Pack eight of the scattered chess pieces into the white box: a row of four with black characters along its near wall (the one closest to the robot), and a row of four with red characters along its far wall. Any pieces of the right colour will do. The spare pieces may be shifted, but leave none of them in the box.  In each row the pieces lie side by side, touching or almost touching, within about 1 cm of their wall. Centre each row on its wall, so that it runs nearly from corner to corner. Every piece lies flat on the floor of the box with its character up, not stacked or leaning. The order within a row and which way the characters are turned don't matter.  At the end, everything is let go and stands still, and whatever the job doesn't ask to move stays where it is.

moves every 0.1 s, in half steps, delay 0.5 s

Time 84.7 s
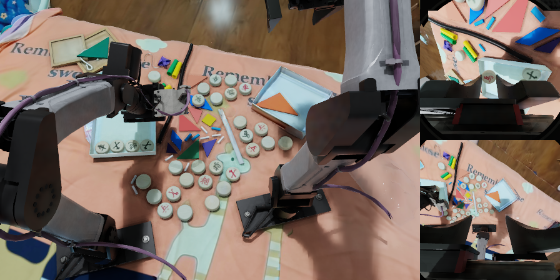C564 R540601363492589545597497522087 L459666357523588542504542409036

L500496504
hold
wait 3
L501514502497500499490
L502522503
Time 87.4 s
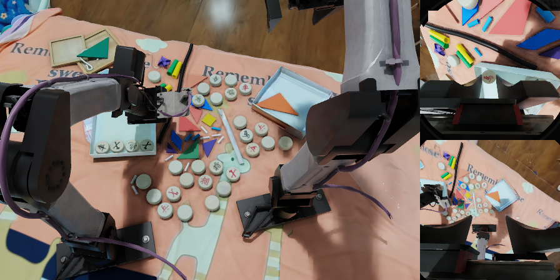C564 R540601363492589545597497522087 L459673358524589538504538408036

L504504510
L503502512504500500490
L501500509
L500498504
hold
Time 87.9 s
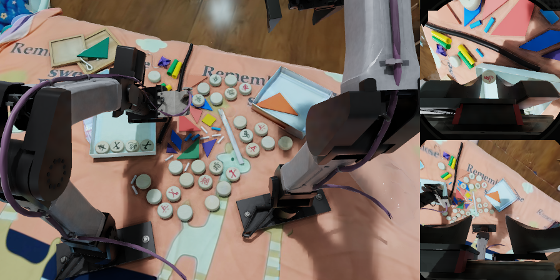C564 R540601363492589545597497522087 L460674359524589539504539408036

hold
L500500500500500500514
hold
hold
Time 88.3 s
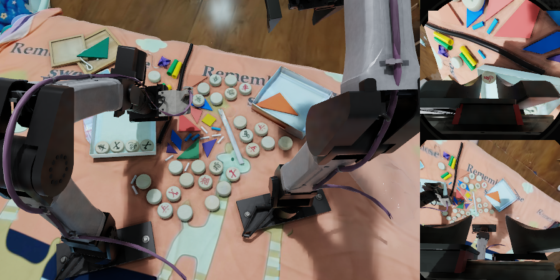C564 R540601363492589545597497522087 L460674361524588541504541409036

L499500498500500500493
L500500500500500500493
L499500498500500500495
hold
hold
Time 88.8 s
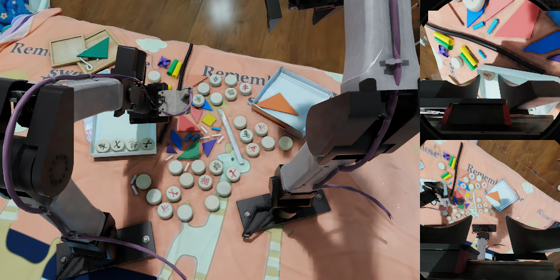C564 R540601363492589545597497522087 L460674361525588541504541409046

hold
L501488497503500501500
L501474497504500500500
L500464493
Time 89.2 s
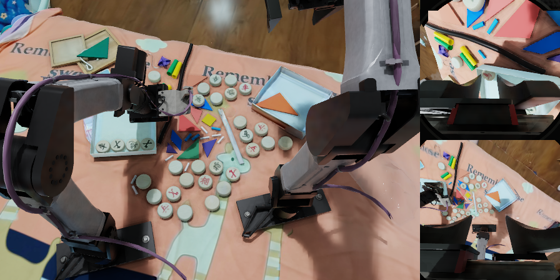C564 R540601363492589545597497522087 L460674361525588541504541409040

L500454488506500499500
L500438486509502499500
L498430482511500498500
L523440469504498495500
L548454460497496495500
L560470453491492494500
L561474455490488492500
L561474457490484492500
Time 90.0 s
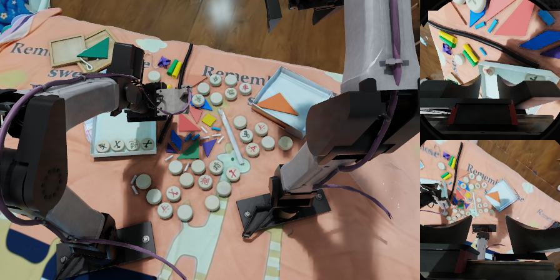C564 R540601363492589545597497522087 L460669359525588542504542409040

L561476457490482492500
L561480457490482492500
L561482455490480492500
L560482456490480492500
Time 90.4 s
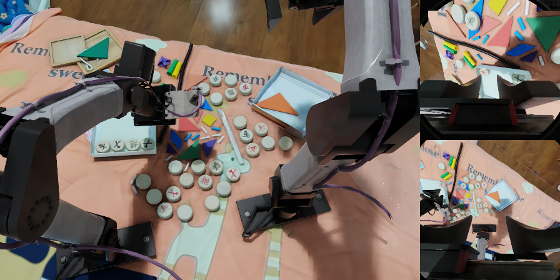C564 R540601363492589545597497522087 L468664352527589537503538408040

L561484455490480492500
L561488455490480492500
L560492456489480493500
L560496453487480494500
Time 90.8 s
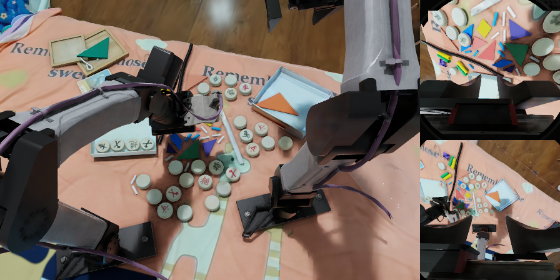C564 R540601363492589545597497522087 L479663344529591531508530405040

L561502450485480495500
L559506451485482495500
L557508452482482495500
L558510454482482495500
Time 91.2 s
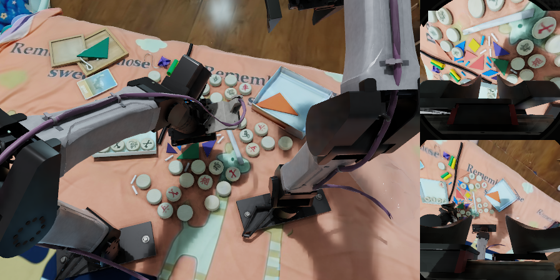C564 R540601363492589545597497522087 L491662336531591527514524404040

L557510455485482495500
L540506466489486497500
L533506474491486496500
L529508482492488495500
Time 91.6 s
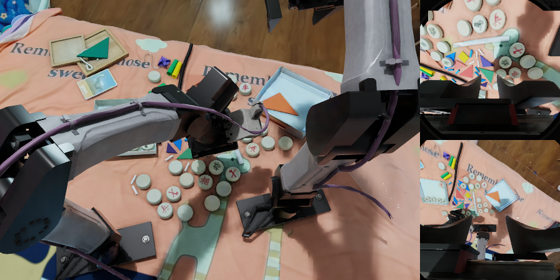C564 R540601363492589545597497522087 L502663328533592522519516403040

L529510482493490497500
L526508481493492497500
L524506485495494496500
L521504489495496496500
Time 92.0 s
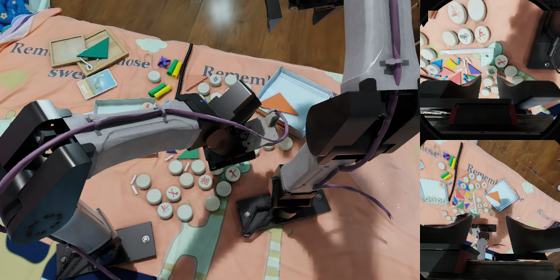C564 R540601363492589545597497522087 L510665321533593516525508403040

L520504490496496498500
L520504487
L520502487495498496500
L518502491
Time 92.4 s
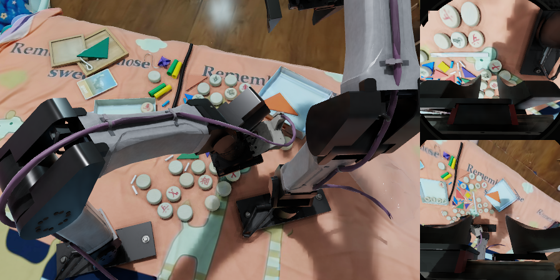C564 R540601363492589545597497522087 L514667318534593514529504404040

L513500494
L511498495
L510496496
L508496497
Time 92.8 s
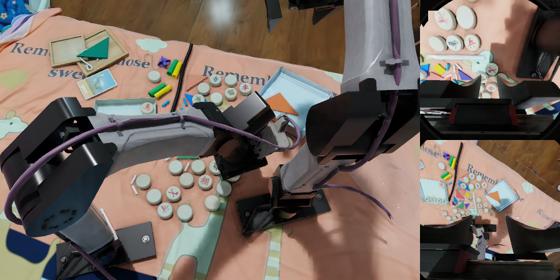C564 R540601363492589545597497522087 L517669316534593513530503405040

L508498497
L508498497
L508498497
L508496497
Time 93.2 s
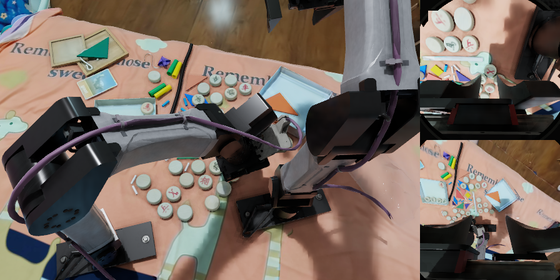C564 R540601363492589545597497522087 L517669315535593513531501405040

L508496497
L505498497
L503498498
L503498498
L503498498
L503498498
L503498498
L503498498
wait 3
L500512500499500503508
L500524500498500504508
L499530498497500507505
L498526497497500507500
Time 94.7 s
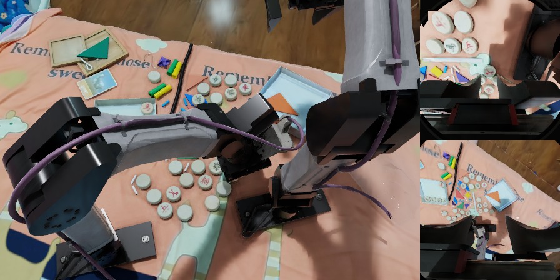C564 R540601363492589545597497522087 L518669315536593512531501405040

L499522498
L499518503499500503500
L497516502
L496516500498500504500
L496516500
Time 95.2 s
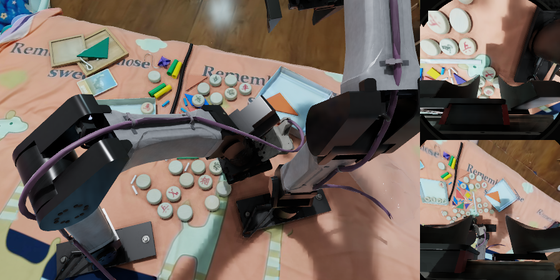C564 R540601363492589545597497522087 L519672315534594511531500405047

L496514500
L497510502
L496508500
L496508500
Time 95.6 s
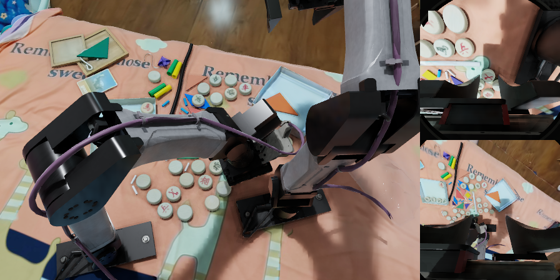C564 R540601363492589545597497522087 L519674315532594510531500405047

L493506500
L493506500
L493506500
L493506500
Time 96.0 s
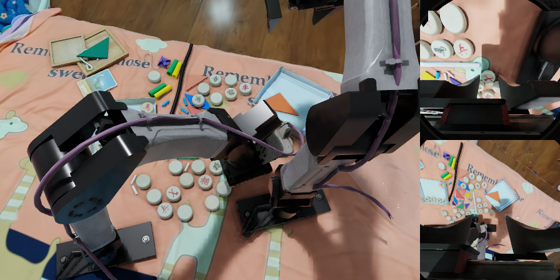C564 R540601363492589545597497522087 L519676315532594510531499405047

L493506500
L493506500
L494506499
L493506497
L493506497
L493506497
L493506497
L493506497499500503460
L493506497498500504460
L492506498498500504465
L493506500499500503465
L494506499499500503465
L497488499502500499490
L498472501504500495490
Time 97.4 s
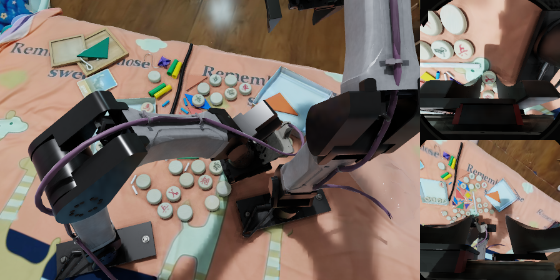C564 R540601363492589545597497522087 L520676315532594510531499405036

L498452501506500491490
L497432499509500487490
L475430516514502492490
L449442532515504498490
L436460538514506503490
L423474543514508508490
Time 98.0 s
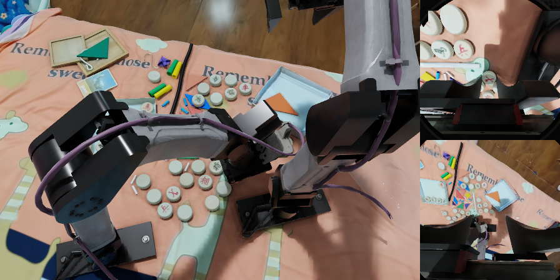C564 R540601363492589545597497522087 L519675315532594510531499405036

L422480544517510508490
L423480543517510508490
L421482543517512508490
L417482545518512510490
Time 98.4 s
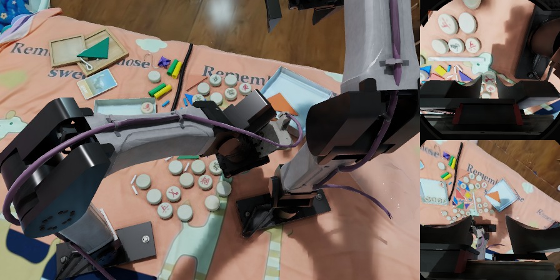C564 R540601363492589545597497522087 L516666317536592514531503405036

L419484541518512510490
L419484541518512510490
L418486542518512510490
L421488540515512509490
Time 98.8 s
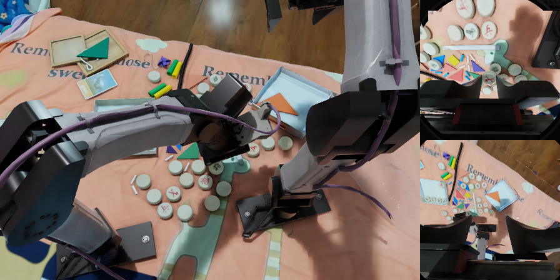C564 R540601363492589545597497522087 L506664324534592519528509404036

L421488540515514509490
L421488540515514509490
L428488536515514509490
L429490537517516508490
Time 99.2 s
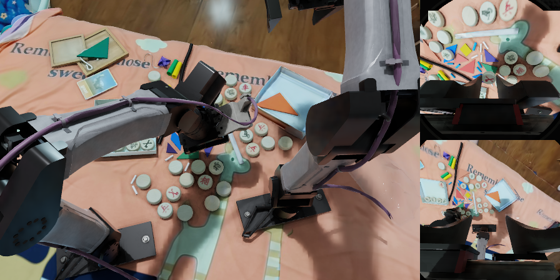C564 R540601363492589545597497522087 L494663332531592524525517405036

L427490538517516508490
L429490537516514507490
L432492538516516507490
L433494537516516507490
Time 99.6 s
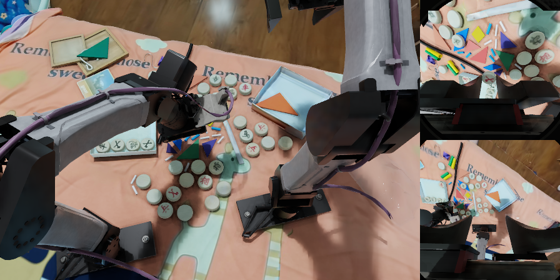C564 R540601363492589545597497522087 L481662339527592529522524405036

L437496532514514508490
L457500518509514506490
L465508512506512506490
L470512512505510504490
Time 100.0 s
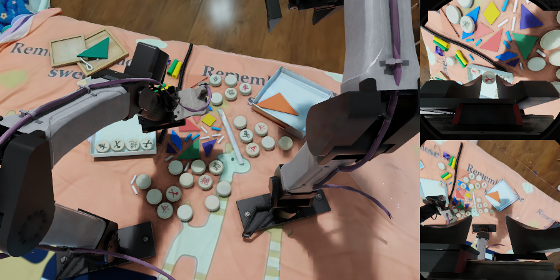C564 R540601363492589545597497522087 L470662347525590534517531406036

L469516510502508503490
L472518504502508503490
L478516502501506502490
L481514500
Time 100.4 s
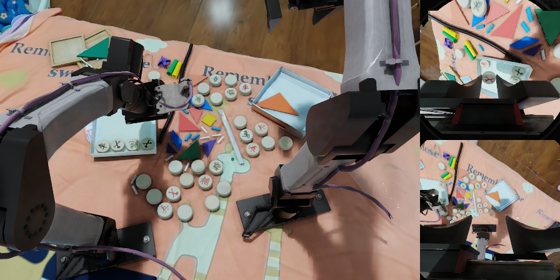C564 R540601363492589545597497522087 L461661353524588540512538409036

L481514500499504503490
L482512502
L482512502501504502490
L486512500
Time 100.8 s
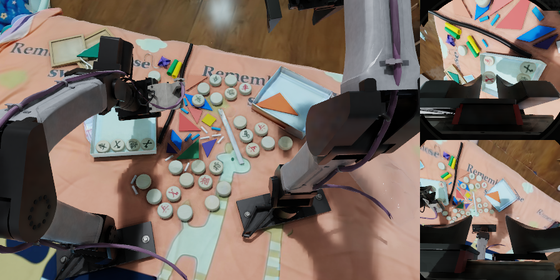C564 R540601363492589545597497522087 L456662356524587543509542410036

L490510495
L493510493
L495508492
L495508492
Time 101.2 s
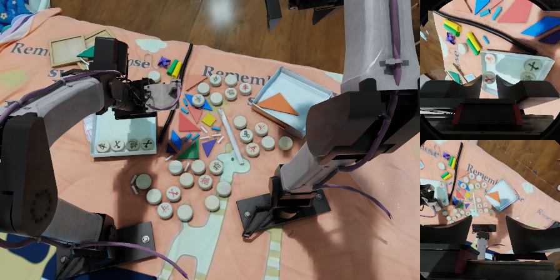C564 R540601363492589545597497522087 L454663357523587543508543410036

L495508492
L495508492
L495508492
L496506493
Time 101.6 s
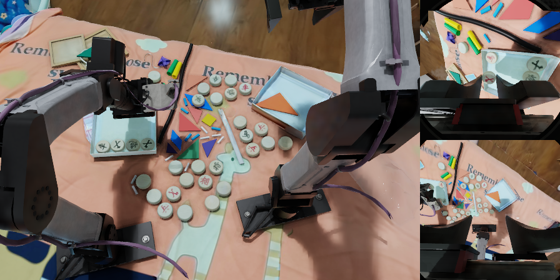C564 R540601363492589545597497522087 L453663358524587544507544410036

L498504497
hold
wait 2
L500516500497500499490
L501526502494500501490
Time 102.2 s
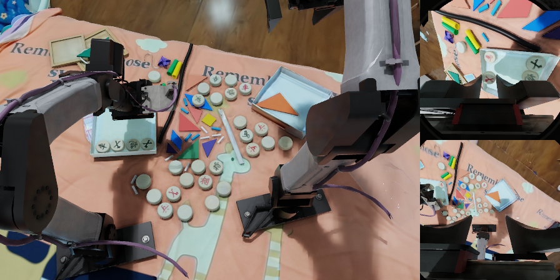C564 R540601363492589545597497522087 L452664357524587543507543410036

L500532500491500501490
L501528502494500501490
L500516504
L500512504498500501490
L500514500
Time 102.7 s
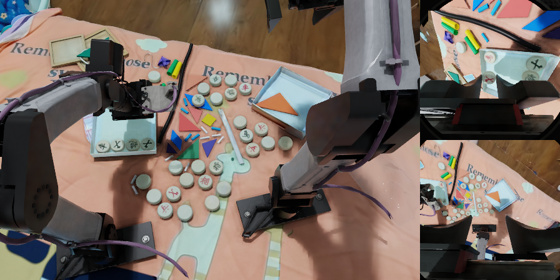C564 R540601363492589545597497522087 L452665357524587543506542410036

L499514503496500500490
L498512501
L499512503
L500504504
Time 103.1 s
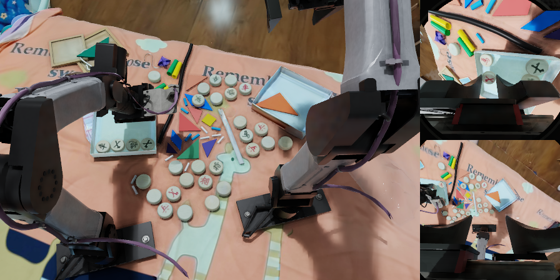C564 R540601363492589545597497522087 L452670357524589539506539408036

L500504504
hold
hold
hold
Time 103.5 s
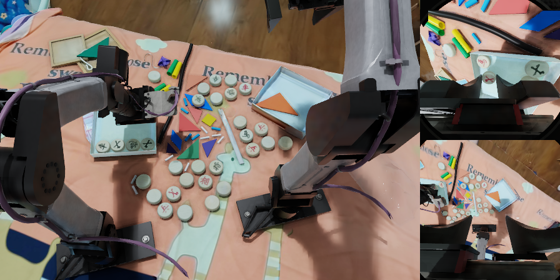C564 R540601363492589545597497522087 L452672357524590537506537407036

hold
L499500506
L499500513504500500490
L498498515507500500490
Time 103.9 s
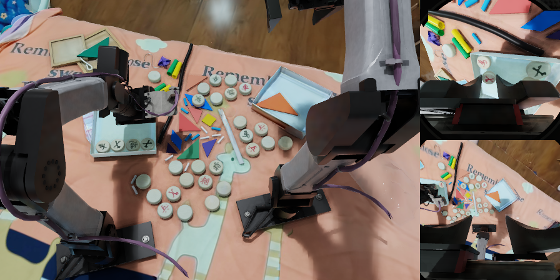C564 R540601363492589545597497522087 L452673357524590537506537407036

L498498515507500500490
L499502510
L499502506
hold
L499496506
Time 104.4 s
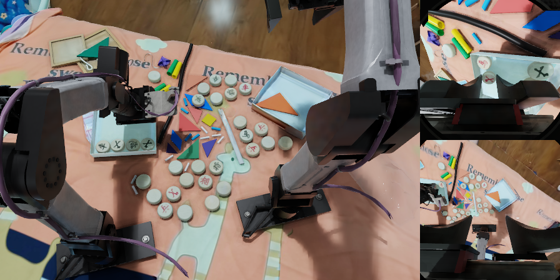C564 R540601363492589545597497522087 L452673359524589539506538408036

L499496506
L499496506
L500496504
L500496504
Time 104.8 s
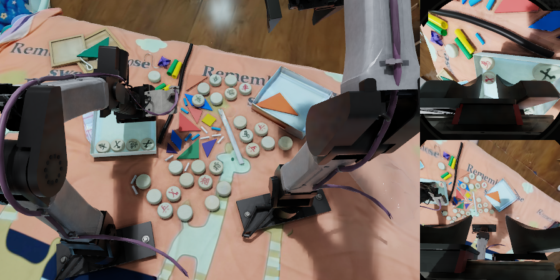C564 R540601363492589545597497522087 L452674360524588540506540408036

L500496504
L500496504
L500494504
L500496504
L500496504
L500496504
L500496504503498501514
L500496504
L499496503
L499498498500498500494
L499498498500498500494
L499498498500498500495
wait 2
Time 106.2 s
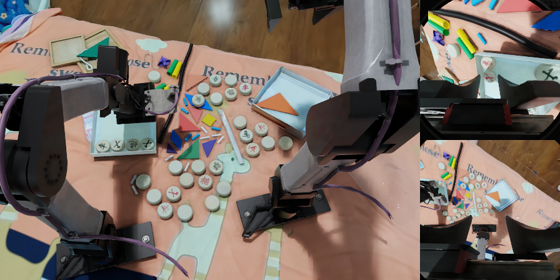C564 R540601363492589545597497522087 L452673361524588541506541409046

hold
L501486497502500499500
L501474497504500500500
L502462492
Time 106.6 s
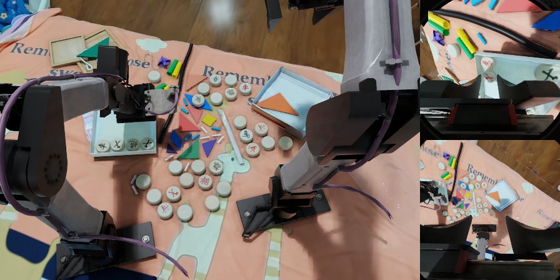C564 R540601363492589545597497522087 L452673361524588541506541409040

L501454490506500499500
L503442486509500499500
L504436483509500499500
L531444497504502495500
L561458514497502492500
L575466526495502492500
L583472535494500490500
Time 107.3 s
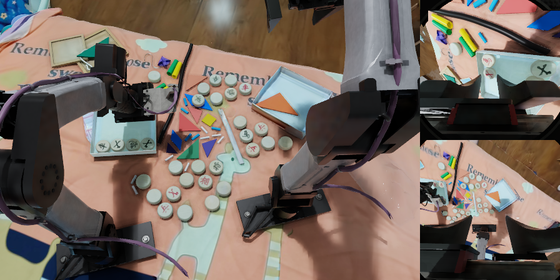C564 R540601363492589545597497522087 L452670359524588542506542409040

L583486531489500490500
L583490531489498490500
L585492530488498489500
L587490530488498489500
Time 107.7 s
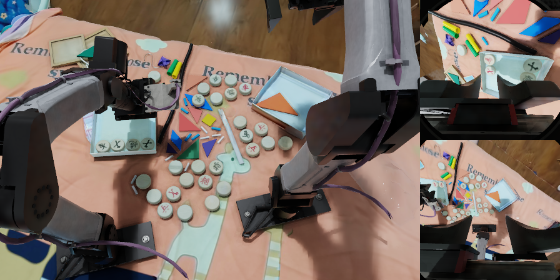C564 R540601363492589545597497522087 L456663358526587541506541409040

L586492529488500489500
L591494528487500487500
L595494528487500487500
L594494526487502487500
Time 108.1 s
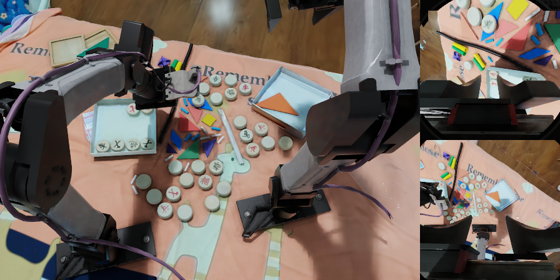C564 R540601363492589545597497522087 L469661362530588536507535407040

L596496525487502487500
L596498525486502485500
L593500524487502487500
L594502522487502487500
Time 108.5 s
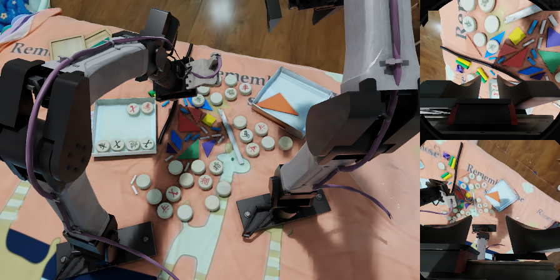C564 R540601363492589545597497522087 L481662367534589529508528404040

L596502522486502485500
L595502520487502487500
L597504519486502485500
L596506518486504485500
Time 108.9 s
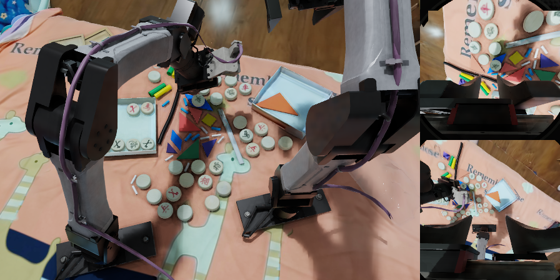C564 R540601363492589545597497522087 L495662372539589523509521403040

L591506516487504487500
L568506507489502490500
L560506505492502491500
L553506505492502491500
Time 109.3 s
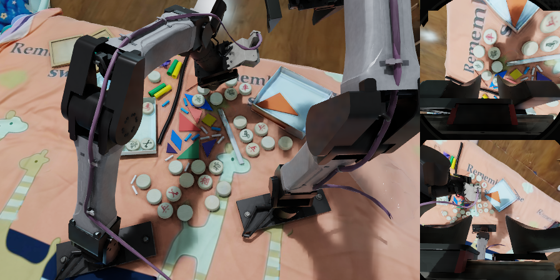C564 R540601363492589545597497522087 L508663376544588517509514401040

L551510506493504493500
L547512499491504494500
L543512497494504494500
L540508496494504494500
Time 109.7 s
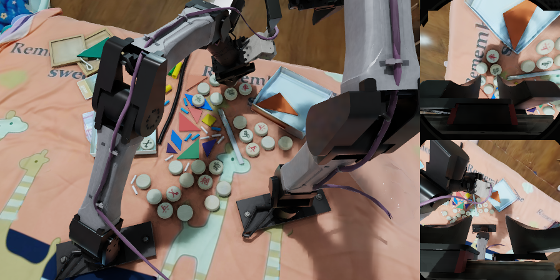C564 R540601363492589545597497522087 L518665380548587511509508401040

L536506497495504496500
L536506497497504495500
L536508497497504495500
L533508496495504496500
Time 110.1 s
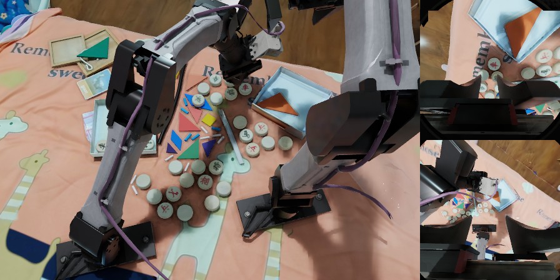C564 R540601363492589545597497522087 L523667382550586509510504401040

L526506493495504496500
L521504492
L518502491
L519502493
